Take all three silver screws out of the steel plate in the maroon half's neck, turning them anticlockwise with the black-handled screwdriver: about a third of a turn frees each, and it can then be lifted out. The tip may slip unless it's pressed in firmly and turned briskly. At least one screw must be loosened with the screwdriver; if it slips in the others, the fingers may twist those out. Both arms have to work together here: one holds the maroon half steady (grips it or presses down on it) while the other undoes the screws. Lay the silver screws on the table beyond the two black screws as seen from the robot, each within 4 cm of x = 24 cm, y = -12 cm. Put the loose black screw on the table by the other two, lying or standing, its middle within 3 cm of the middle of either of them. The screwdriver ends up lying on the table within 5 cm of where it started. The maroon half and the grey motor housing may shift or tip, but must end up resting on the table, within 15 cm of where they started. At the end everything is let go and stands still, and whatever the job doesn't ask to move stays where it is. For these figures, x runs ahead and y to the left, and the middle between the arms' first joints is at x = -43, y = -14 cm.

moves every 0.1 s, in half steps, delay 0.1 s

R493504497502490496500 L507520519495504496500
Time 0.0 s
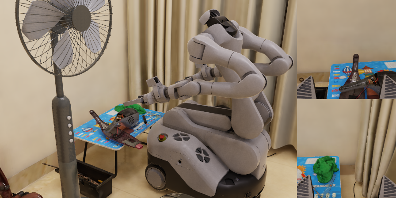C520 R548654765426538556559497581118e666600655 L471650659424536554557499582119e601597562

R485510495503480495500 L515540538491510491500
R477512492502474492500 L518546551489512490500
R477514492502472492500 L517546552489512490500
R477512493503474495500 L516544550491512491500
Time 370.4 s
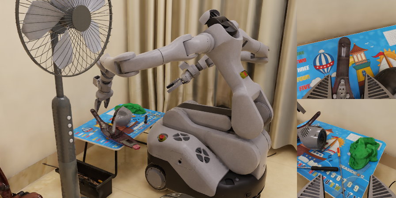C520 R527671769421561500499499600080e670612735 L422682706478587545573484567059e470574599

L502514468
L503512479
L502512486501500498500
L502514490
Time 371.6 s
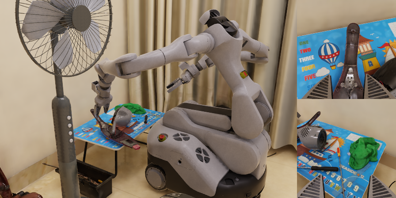C520 R527671769421561500499499600080e670612735 L423687698480587545573482566059e471574595

L503504499
L504504497
L504504497
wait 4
L490512511498498504461
L479522521497496505461
L473530534497496507479
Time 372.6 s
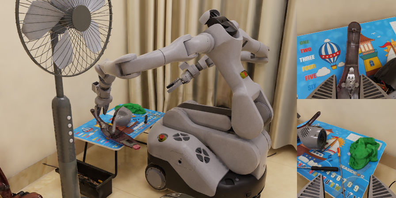C520 R527671769421561500499499600080e670612735 L422689699479587544573484567029e471575596

L472532536496496509500
L482522529497498505500
L485518524498498504500
L484518521500498504500
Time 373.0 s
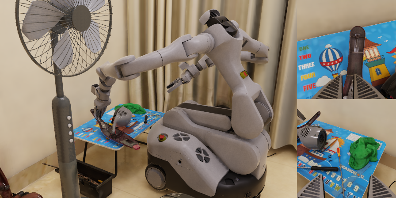C520 R527671769421561500499499600080e670612735 L417695704474588541572489569019e469579603

L486516520500498504500
L491512514
L492510512
L493512510
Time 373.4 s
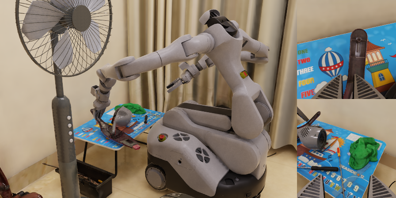C520 R527671769421561500499499600080e670612735 L415698707472587540571491569019e469581607

L496510509
L497508507
L497508507
L497510507
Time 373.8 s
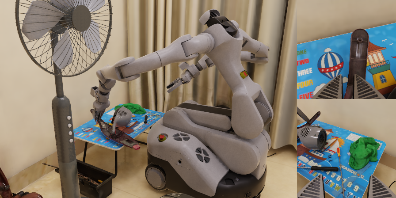C520 R527671769421561500499499600080e670612735 L414700708472587540571491569019e469582609

L497510507
L497506507
L497502505
L498498504
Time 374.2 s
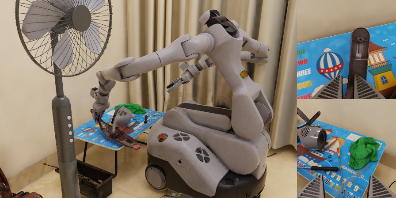C520 R527671769421561500499499600080e670612735 L414701708472587540571491569019e469583610

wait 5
L499500502500500500495
L500500500499500502495
L500500500499500502491
L500500500500500500493
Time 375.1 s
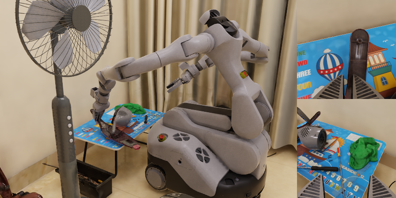C520 R527671769421561500499499600080e670612735 L414701709472587540571491570012e469583611

L499502497500500500495
L501500498500500500495
L501500498500500500495
L500500500500500500495
